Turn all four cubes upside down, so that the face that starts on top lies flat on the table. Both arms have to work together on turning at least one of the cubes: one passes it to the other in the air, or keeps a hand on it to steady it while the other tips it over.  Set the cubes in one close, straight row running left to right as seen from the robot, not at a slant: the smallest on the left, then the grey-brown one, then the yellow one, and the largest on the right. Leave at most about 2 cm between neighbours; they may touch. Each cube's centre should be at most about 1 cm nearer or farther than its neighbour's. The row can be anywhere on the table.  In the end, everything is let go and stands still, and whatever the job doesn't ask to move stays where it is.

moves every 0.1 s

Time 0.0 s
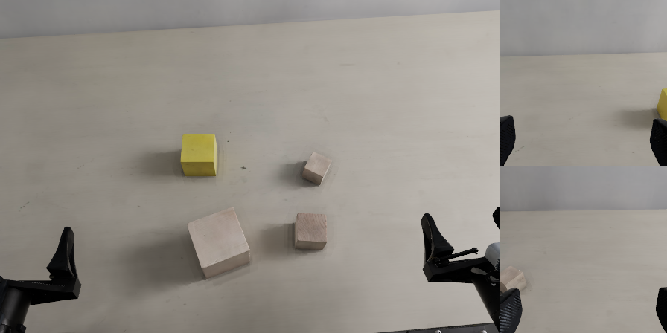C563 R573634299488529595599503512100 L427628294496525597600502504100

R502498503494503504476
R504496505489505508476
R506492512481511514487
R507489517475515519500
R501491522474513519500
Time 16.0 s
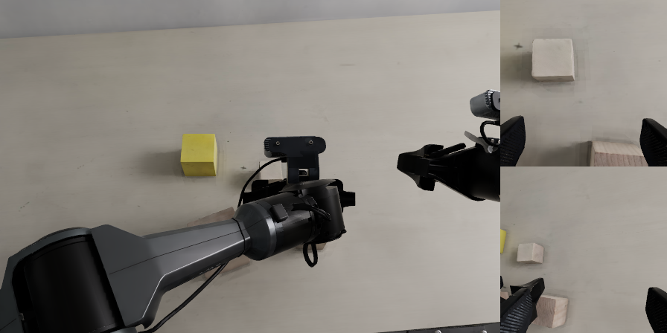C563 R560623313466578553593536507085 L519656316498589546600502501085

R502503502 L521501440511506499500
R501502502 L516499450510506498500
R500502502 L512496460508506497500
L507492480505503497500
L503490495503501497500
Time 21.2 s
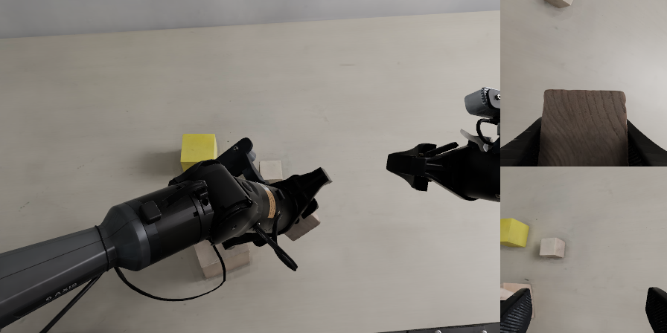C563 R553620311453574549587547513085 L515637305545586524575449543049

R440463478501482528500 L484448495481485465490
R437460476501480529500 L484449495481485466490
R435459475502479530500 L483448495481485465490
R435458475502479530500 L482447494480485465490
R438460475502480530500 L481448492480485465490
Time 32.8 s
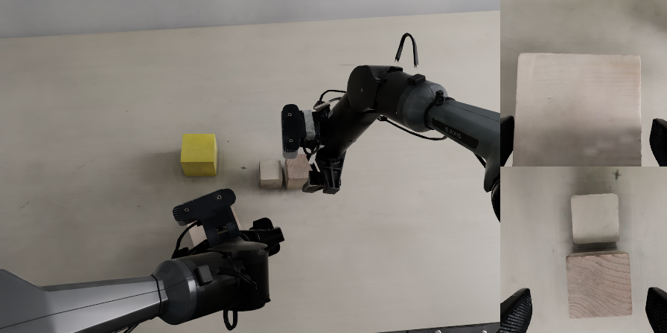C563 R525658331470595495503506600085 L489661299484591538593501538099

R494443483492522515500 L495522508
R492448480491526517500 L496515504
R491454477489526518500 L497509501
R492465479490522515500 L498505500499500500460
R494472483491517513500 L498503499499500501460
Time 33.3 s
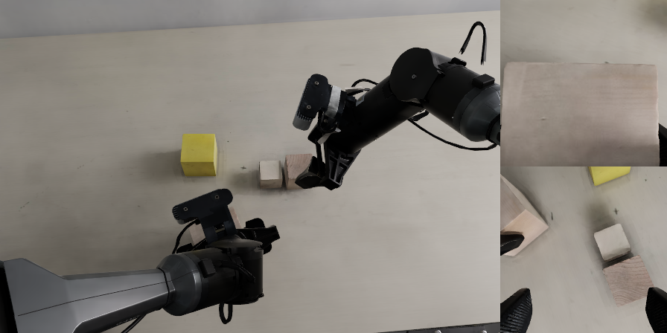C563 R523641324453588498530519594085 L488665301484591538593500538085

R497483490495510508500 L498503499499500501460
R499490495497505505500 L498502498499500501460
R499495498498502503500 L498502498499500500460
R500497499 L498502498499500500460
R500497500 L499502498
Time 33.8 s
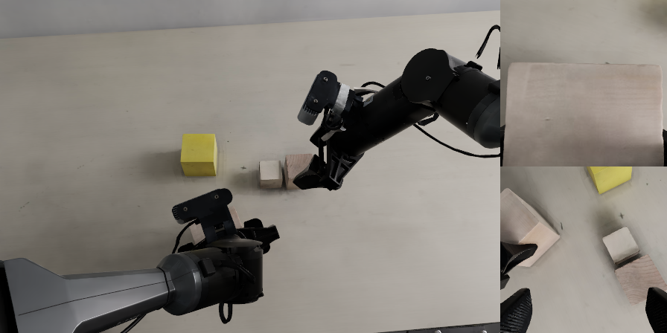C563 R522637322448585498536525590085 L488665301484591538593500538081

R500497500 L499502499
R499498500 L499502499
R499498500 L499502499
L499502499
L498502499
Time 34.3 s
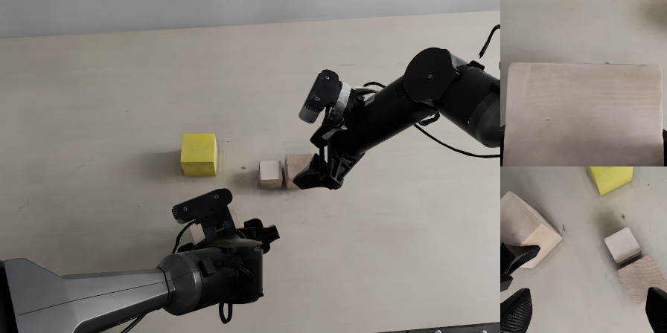C563 R522637322446584497537526589085 L488665301484591538593500538081

L498502499
R499486498500502501514 L499491498498499499490
R498473495498503502514 L499481497497497497490
R495457487494510508508 L503466495492493487490
R493448481490516513500 L507452495490489479490
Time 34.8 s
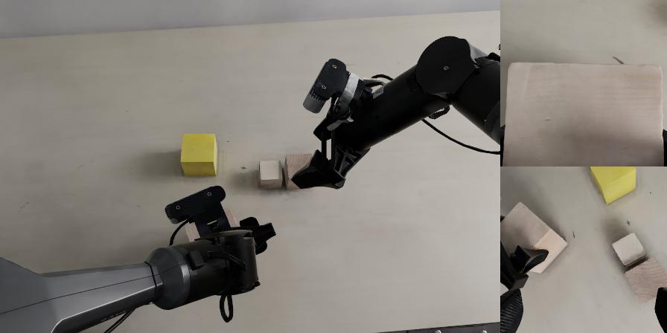C563 R521628319442582498541531586099 L487662299488595530590498543081

R492448472485522520500 L513443497487485470490
R490451467482526525500 L516441497486483465490
R490456463478527528500 L516441496484482463490
R491459463476526529500 L517440495484482462490
R494460464475524530500 L517440495484482462490
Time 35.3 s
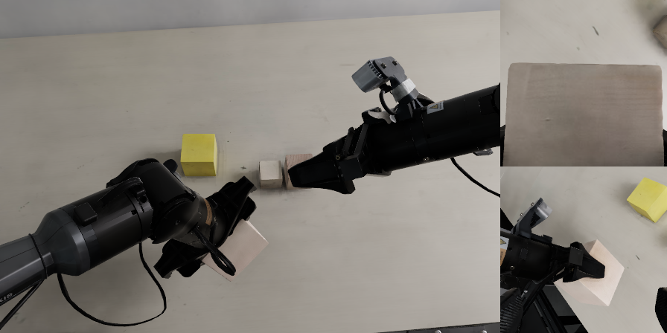C563 R518608305418557505550567555099 L490643298526596511567474570081

R495460465474523531500 L518439496485482461490
R498462466474520531500 L517438496485482461490
R500465468474518531500 L515438495484482461490
R501472474479514526500 L513439494484482461490
R502478478482511522500 L513438494484481461490
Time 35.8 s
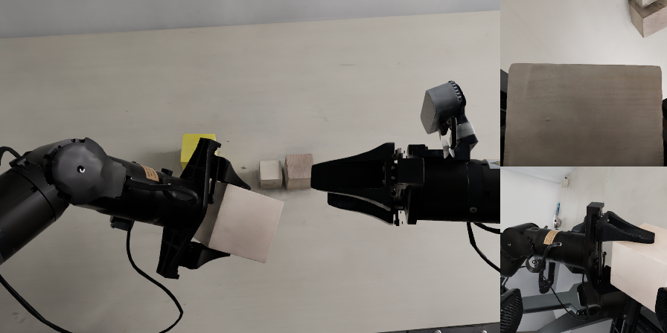C563 R518593291404524515527595517099 L494624297569573506526469591081

R501489488489506512500 L512437495484481461490
R501496496495504506500 L512436495484481461490
R501501502498502501500 L511437495485482462490
R501502503 L509437495486482462490
R500502503 L507445496489485468490
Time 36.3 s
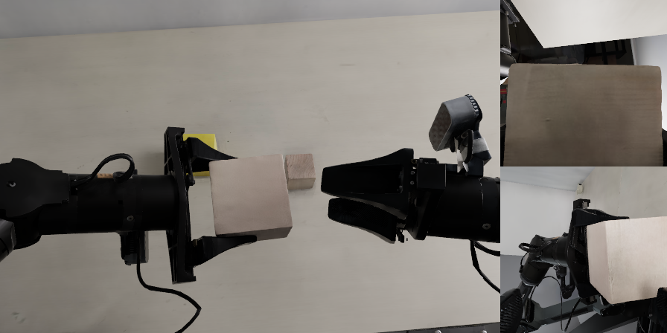C563 R518590288403518517520597510099 L498608295591539515490487599081

R500502503 L505453496492488474490
R500502503 L503466496497493483490
R500502502 L503475494500498490490
R500502502 L502479494502501494490
L502481494503501495490
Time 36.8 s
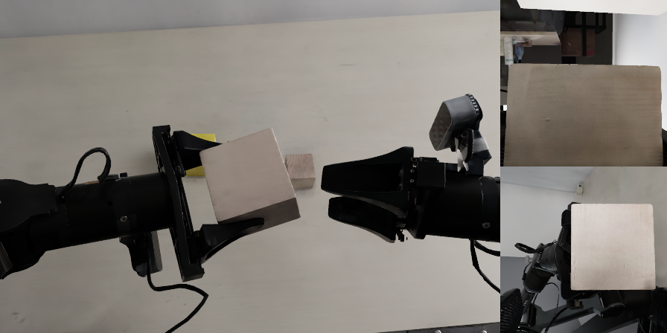C563 R518590288403518517520598510099 L499601297594523525474498597081

L502481493503502495490
L502481493503502495490
L502484494503502496490
L502488495502502497490
L501492496
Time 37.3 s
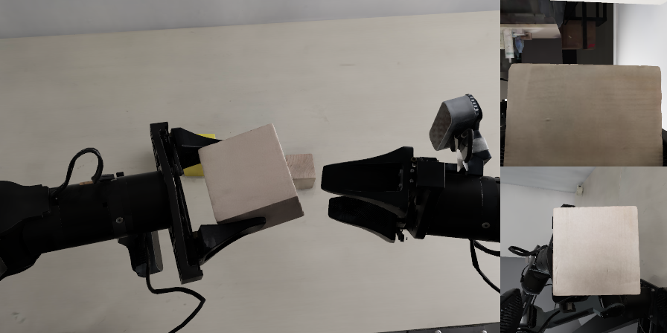C563 R518591288403518518520598509099 L499597296595519525475497597081

L501496498
hold
hold
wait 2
R495502503
R491503506500501500500
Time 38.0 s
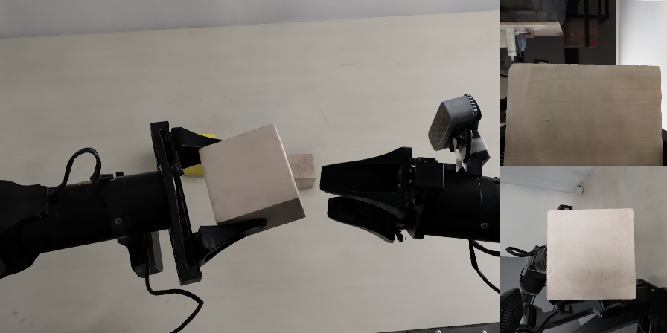C563 R518591288403518518520597510099 L499597295595518524476497597081

R482505508
R475506511
R469506511
R468505510
R473502508
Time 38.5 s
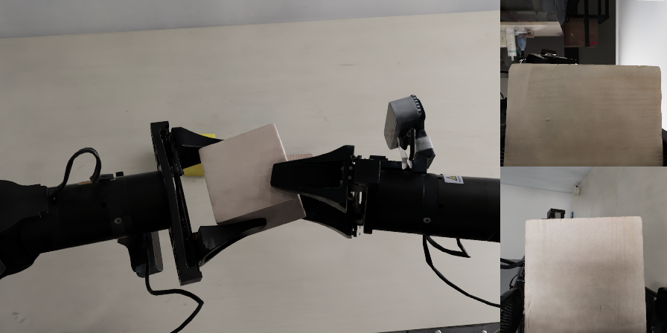C563 R507595291404520518522597509099 L499597295595518524476497597081

R478500507501500502500
R485496504
R490494502
R494494501501500501460
R497495501501500501460
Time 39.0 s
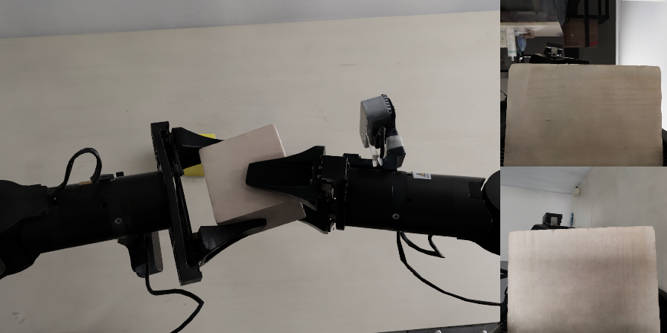C563 R502596292404519518521597509085 L499597295595518524476497597081

R498496501500500501460
R499499501500500500460
R499499501500500500460
R499499501500500500460
R499499501
R499499501
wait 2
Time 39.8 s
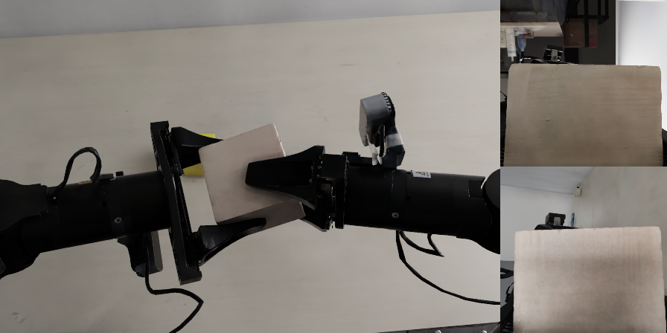C563 R502595292403519518521597509079 L499597295595518524476496597081

L500500500500500500520
R500498500 L500501500500500500520
R500498500 L500501499500500501516
R501494498 L500507497
R500493497 L487507493499501503500
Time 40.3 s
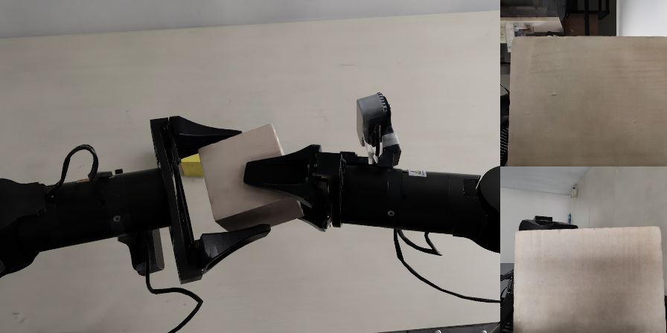C563 R502597293404521519522597507079 L499594295596516524476496597099

R500494497 L473505491500502504500
R510504503502500495490 L461514492501503510500
R519515510503501489490 L456524494503505516500
R534531520504502479490 L464543503507507526500
R543542526504503472490 L473555511510510532500
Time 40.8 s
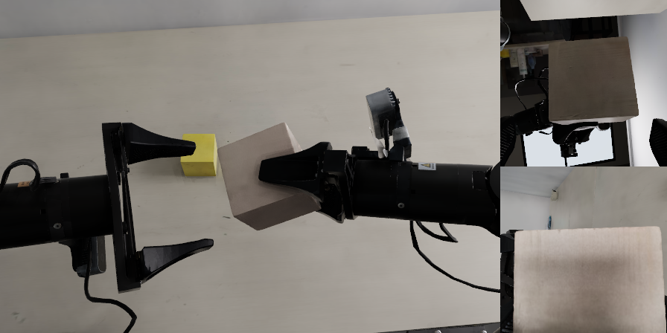C563 R508603298408534521537593510079 L486599293593530521483486598099

R550549532504505468490 L480562518514513537500
R553553535504506466490 L481566523515514539500
R555553537504506465490 L480564526517515540500
R556552538504506465490 L479561528519516540500
R557551539504507466490 L478555530521517538500
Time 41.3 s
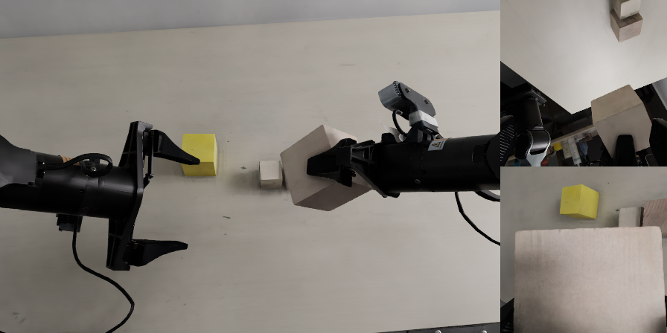C563 R528625311435571528576564512079 L479621301570570512518467593099

R558550541506508466490 L477551532521518537500
R558548542507508466490 L478546534522519536500
R557546543507508466490 L480542535523520535500
R554545541507507468490 L483538536524522534500
R550543539506507470490 L486535538524523533500
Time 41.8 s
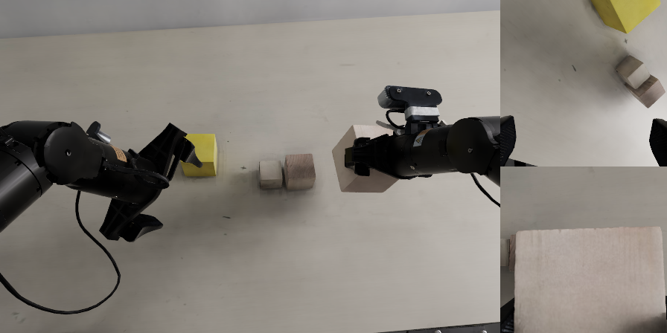C563 R550646327477590537597522507079 L472636312536591519559462571099

R538539530506504477490 L490531539525525532500
R527538522505503483490 L494528540525526531500
R514532513504500491490 L499526539525528530500
R506527507502499496490 L503524538524528529500
R501519503 L509523535523528527500
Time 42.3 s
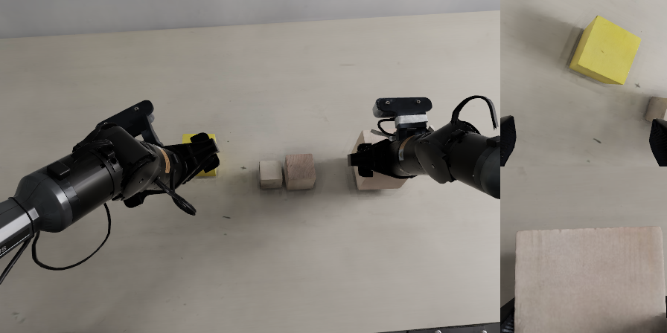C563 R559660334496592540600503504079 L472646326507592539592479533099

R500514501 L513523533522529526500
R501510500 L513521525518525521500
R501508500501500500490 L512520518513521517500
R500505500 L507515509507513511500
R500502500 L504511504503507506500
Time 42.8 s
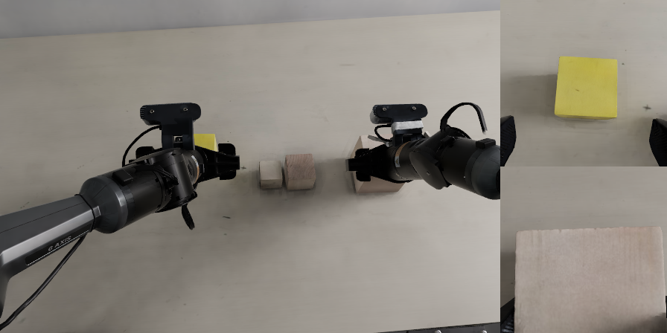C563 R559664334497592540600502503079 L476651334498583555600500504099

L501508501501504503500
L500507500501503502500
L500507499500503501500
L500507499
L500506499
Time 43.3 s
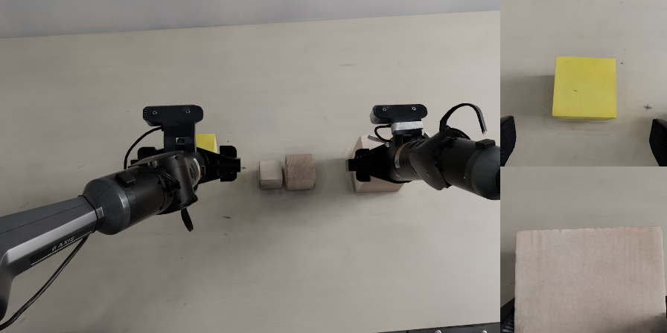C563 R559664334496591540600502503079 L477652334499583556600500502099

L500504500
L499502500
hold
hold
hold
hold
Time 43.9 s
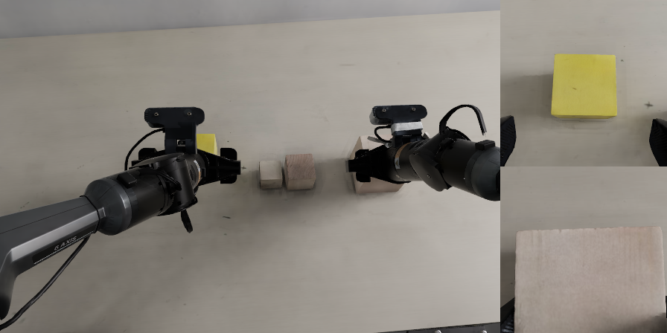C563 R559664334496591541600502504079 L477653334499583556600501501099

R500500500500500500522 L501506504
R500500500500500500522 L502512509
R501500499500500499518 L502521516
R502502498 L502526521
R502493494 L502525523
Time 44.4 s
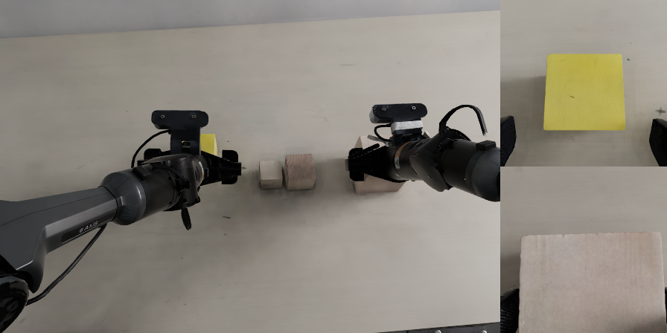C563 R559664334496591542600503504099 L477660337498584555600503500099

R502484491497500499500 L502523523
R501470486 L502517519
R500459484497500501500 L501512515
R497453483499498503500 L501506511
R494451482499497504500 L501502508
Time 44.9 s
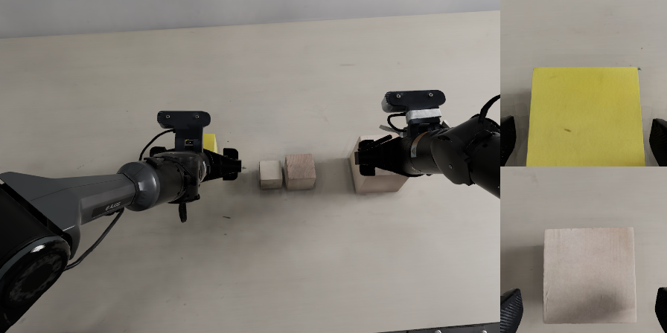C563 R559648330494590542600504505099 L477669343499584555600502499099

R493459484500497504500 L501499506502498499460
R493467487500497504500 L501498505502498499460
R495481492499498503500 L501497504501498499460
R497492495 L501497503501499499460
R498498498 L501497502501499499460
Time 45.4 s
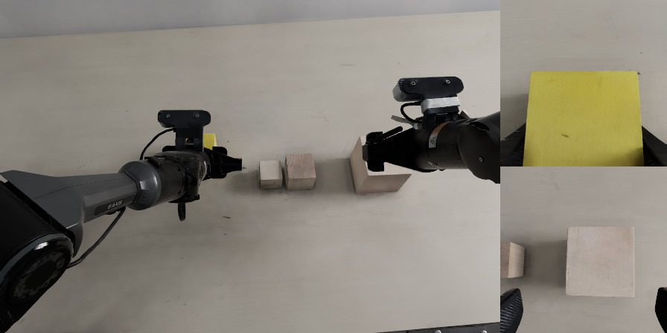C563 R557638327489590543599508509099 L477669344499583556600502500059

L501498502501499499460
L501498502500499499460
L501499501
hold
hold
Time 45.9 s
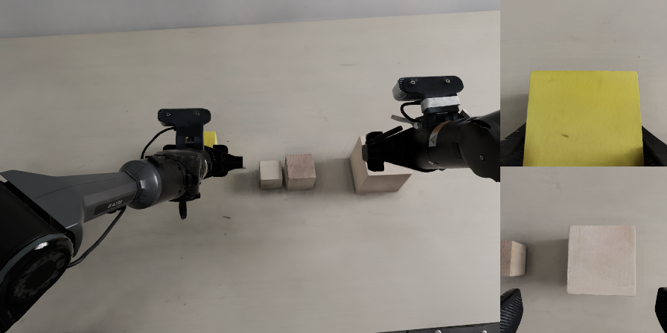C563 R556637326489590542599508509099 L477669344499583556600501501059

hold
hold
hold
R489492493501496506500 L499493498499499500490
R478483486502491513500 L499485496498498499490
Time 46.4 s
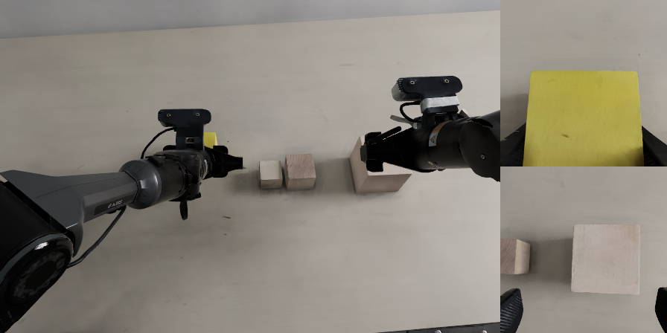C563 R554636325485589542599512511099 L477669344499584555600501501059

R464468475505485522500 L499474490495495494490
R455457467507481529500 L499465486493492489490
R449451462508478533500 L500464479490488483490
R446447459509477535500 L501466473487485478490
R445446459509477536500 L504467467484484475490
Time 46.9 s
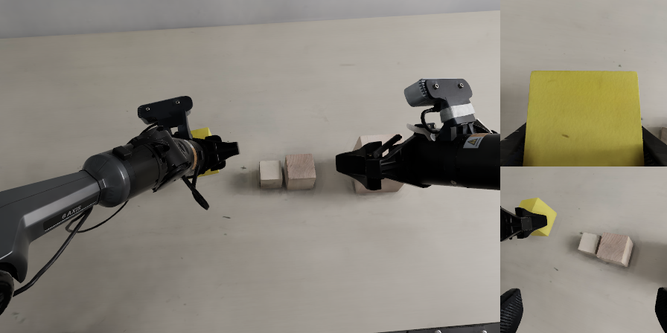C563 R536617312439569539579549538099 L478656337509589545597481517059

R446444459509477536500 L506468462482484473490
R448445459509477536500 L511465457480485469490
R450445460509478535500 L515462455479485467490
R458455465507481530500 L521456455479487464490
R466463470506485524500 L524452455479487462490
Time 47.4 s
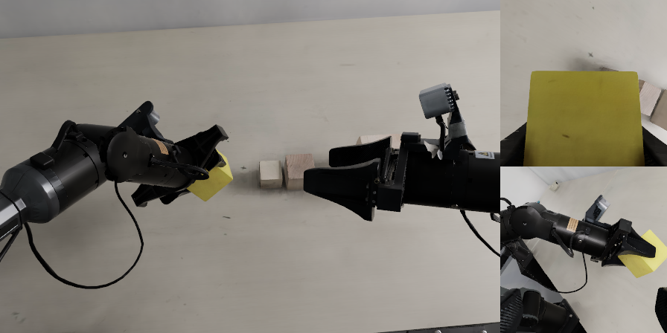C563 R517597298406527522535571561099 L483641321542586528573449546059

R480480480503491514500 L526447458480489461490
R491493489501495506500 L528443460481490460490
R497500495 L527437463483491459490
R499502496 L526433465484492458490
R500502497 L521430468486492458490
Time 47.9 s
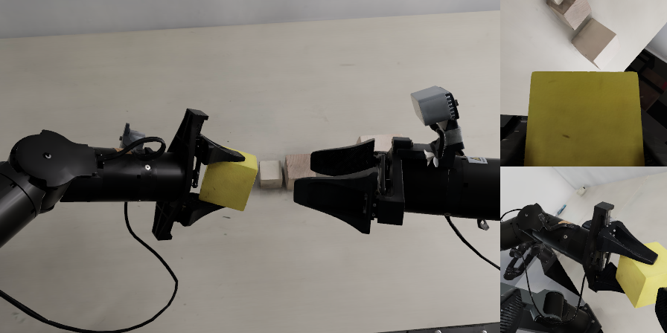C563 R514593295403519517526572565099 L494617308580556522527433569059

R500502497 L517428470488492458490
R499502497 L511438474491494465490
R500502498 L507448479494496471490
L505469485497499483490
L503485489499501492490
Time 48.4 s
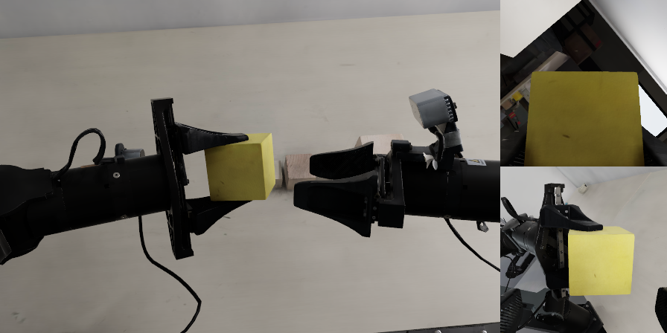C563 R514593294403519516525572564099 L498597302593522528493435576059

L502494492500502497490
L501497493
L501497493
L501497493
L501498494
L501498496
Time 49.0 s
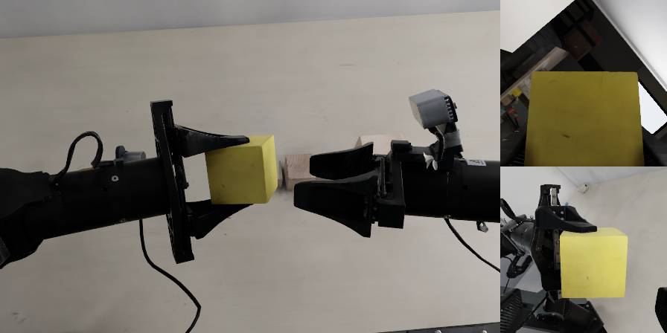C563 R514593294403519516525572564099 L498596301594521527493435576059

L501499498
hold
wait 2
R492503505500501501500
R484505510
R472508513
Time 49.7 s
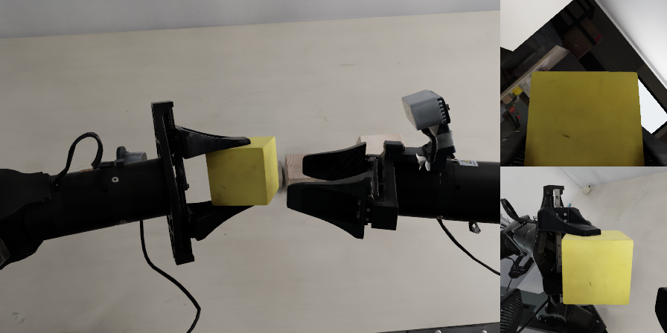C563 R511594294403517515523572565099 L499596300594520526493435576059

R465510515
R467508513500501500500
R472504510
R481499505
R487498504
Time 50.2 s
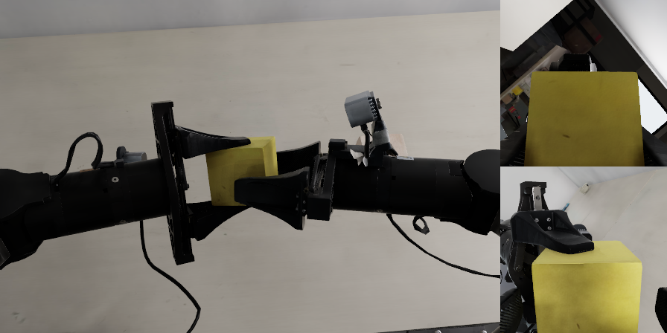C563 R500598297403518515523573564099 L499596300594520526493435576059

R493498504500500500460
R496498503500500500460
R498498502501500500460
R498498501501500500460
R498499502501500500460
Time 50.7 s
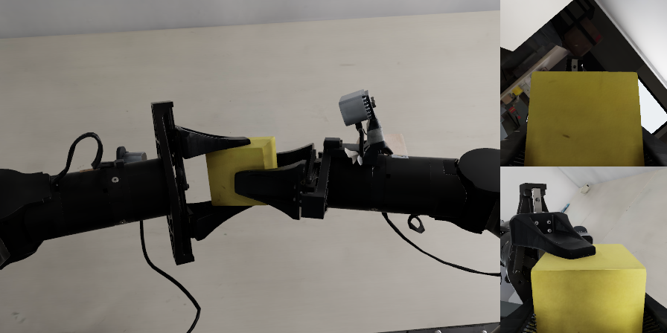C563 R499598297403518515523573564059 L499596300594520527493435576059

R498499502500500500460
R498499502500500500460
R499499502
R499499501
hold
hold
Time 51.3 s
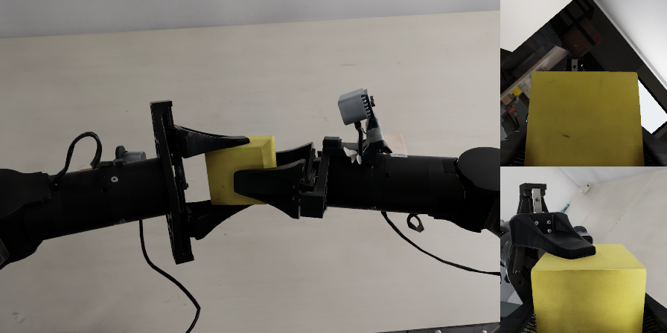C563 R498597297403518515523573564059 L498596301594520527493435575059

L500500499499500500540
L500500499499500500540
L501501498499501500535
R500501499501500499490 L500501499500501500515
R500509500505496493490 L487499495
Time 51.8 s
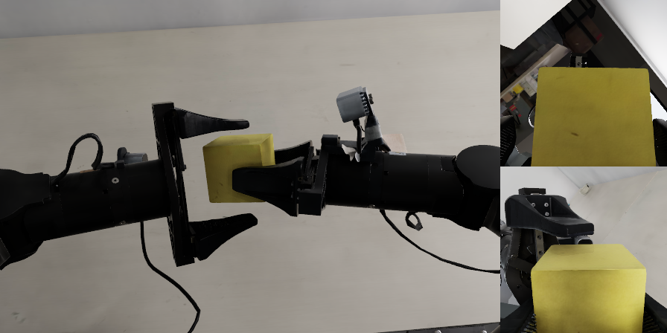C563 R498597298403518515523573564059 L499596300595520525493435576099

R499516502510492488490 L475497492
R500529507515486479490 L466496492
R503539510519482473490 L463498492
R511548515521479469490 L474501495499499502500
R518552519521478466490 L486503498
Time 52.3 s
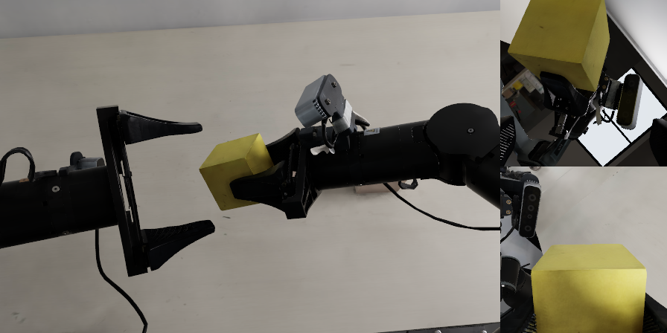C563 R498608302409541504527552581059 L488592297595518526492434575099

R528554524519478465490 L495505501
R535555527517478464490 L497505502
R546555531514479463490 L497504502
R552553534513480462490 L497504502
R560548536511482462490 L497505502
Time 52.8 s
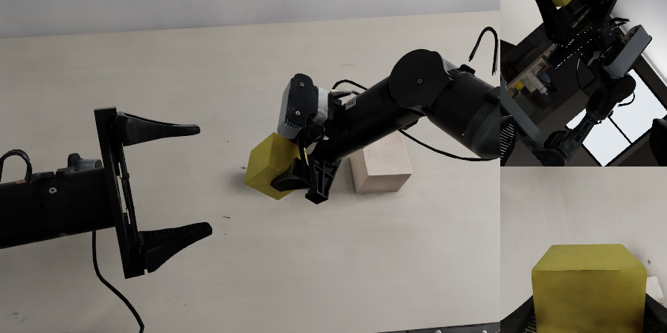C563 R513630317443582495515516598059 L487593296595519526493435576099

R564543537509483463490 L498504502
R566537537507485465490 L499502501
R567532537505486466490
R556526530504490473490
R545521523502492478490
